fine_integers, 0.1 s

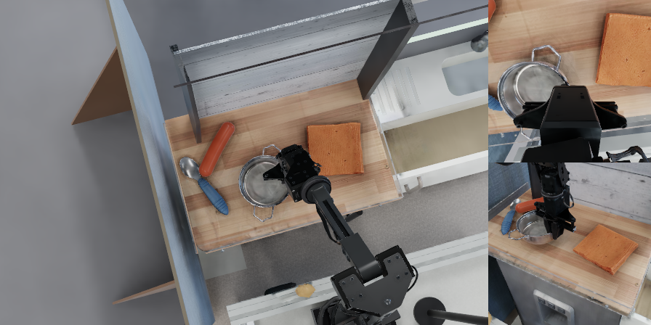R 278 45 38, -3 0 -100, -16 -99 0, 6. Camera 118 181 1300, 16 -5 -99, -27 -96 0
27768,4471,3771,31300,-2581,-441,644

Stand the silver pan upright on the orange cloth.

28199,4542,6553,31383,-2601,146,0
